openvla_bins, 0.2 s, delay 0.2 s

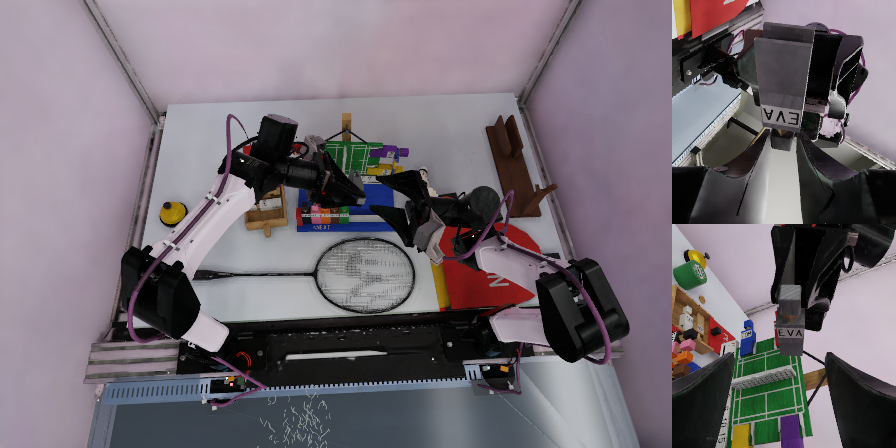R 87 -57 831, -99 -8 -9, 12 -75 -65, 70. L 40 -55 805, 91 15 38, 37 -70 -61, 17. Camera 978, -2 -47 -88

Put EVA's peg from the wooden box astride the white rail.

128 128 128 128 128 128 205 129 128 128 129 128 128 0
